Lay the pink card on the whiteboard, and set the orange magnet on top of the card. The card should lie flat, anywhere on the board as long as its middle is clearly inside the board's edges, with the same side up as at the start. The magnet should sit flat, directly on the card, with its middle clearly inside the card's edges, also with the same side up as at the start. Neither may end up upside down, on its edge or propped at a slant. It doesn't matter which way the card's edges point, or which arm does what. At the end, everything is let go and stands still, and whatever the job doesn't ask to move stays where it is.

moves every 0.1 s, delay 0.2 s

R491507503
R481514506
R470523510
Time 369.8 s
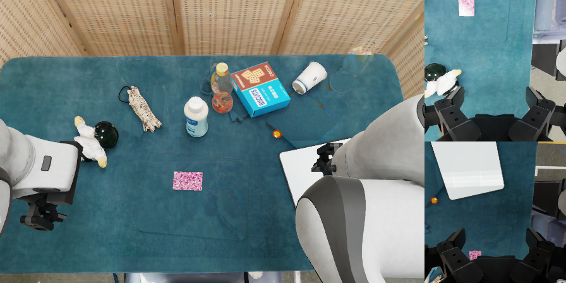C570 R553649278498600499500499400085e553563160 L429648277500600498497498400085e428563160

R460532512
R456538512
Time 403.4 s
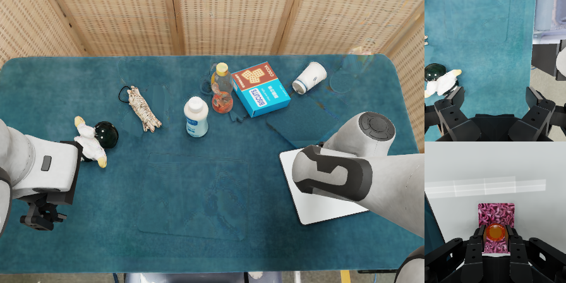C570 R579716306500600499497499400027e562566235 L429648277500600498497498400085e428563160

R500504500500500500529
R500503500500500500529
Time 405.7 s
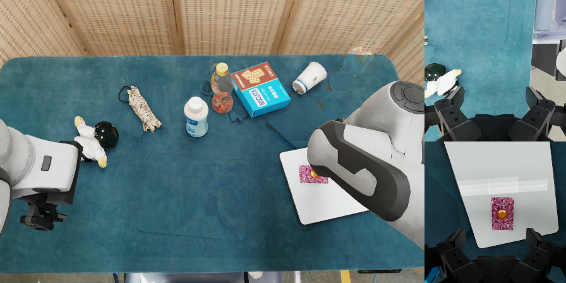C570 R580691309500600502497502400085e558558217 L429648277500600498497498400085e428563160

R499499489
R499497492
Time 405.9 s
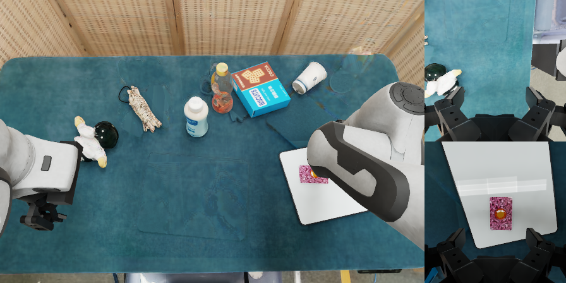C570 R579691308500600501497501400085e558558217 L429648277500600498497498400085e428563160

R500495495
R500494497
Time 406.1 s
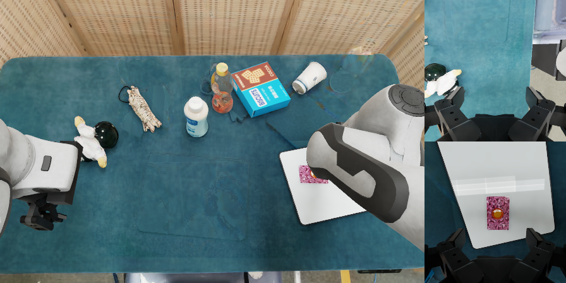C570 R579692307500600499497499400085e558558217 L429648277500600498497498400085e428563160

R500495498
R500496499
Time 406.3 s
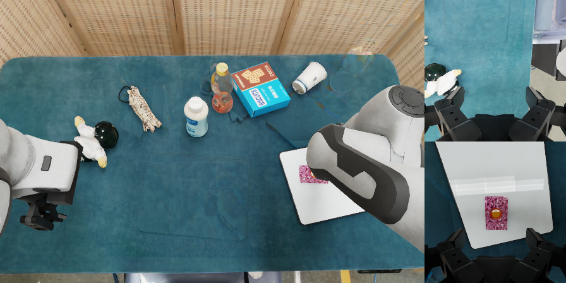C570 R579692306500600499497499400085e557558216 L429648277500600498497498400085e428563160

hold
hold
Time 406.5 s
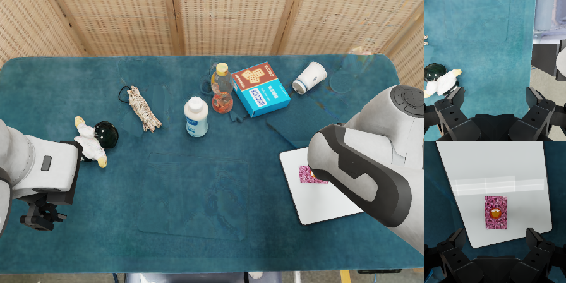C570 R579691306500600500497500400085e557557215 L429648277500600498497498400085e428563160

R500502501
R500502501
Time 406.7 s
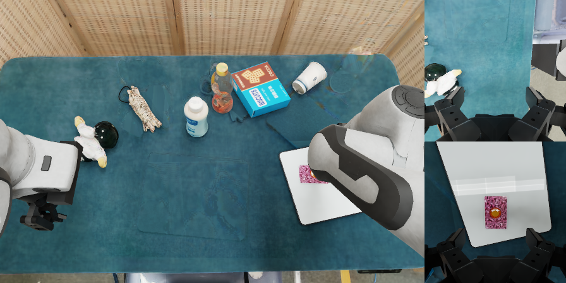C570 R579690306500600500497500400085e557557214 L429648277500600498497498400085e428563160

R500502501
R500502502
R500502502
R500502502
R500502502
R500502502
R500502502
R500502502
R500502502
R500502502
R500502502
R500501502
R501500502
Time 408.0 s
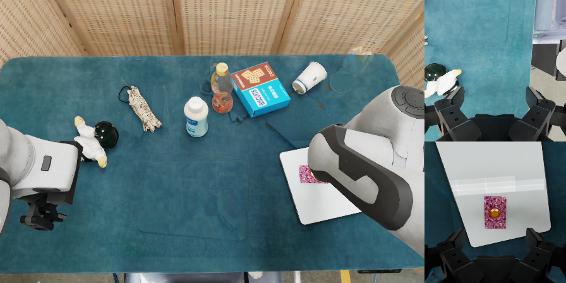C570 R579690305500600500497500400085e557557214 L429648277500600498497498400085e428563160

R501500503
R501499503
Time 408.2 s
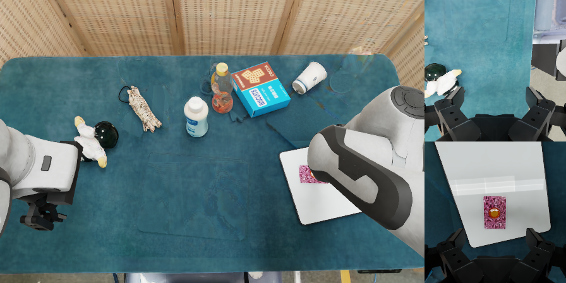C570 R579691305500600499497499400085e557557214 L429648277500600498497498400085e428563160

R501499503
R501500502
R500500502
hold
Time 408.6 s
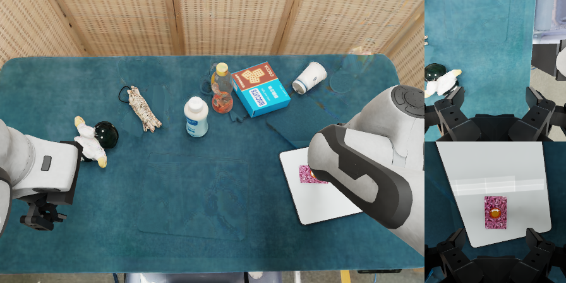C570 R579691306500600500497500400085e557557215 L429648277500600498497498400085e428563160

done
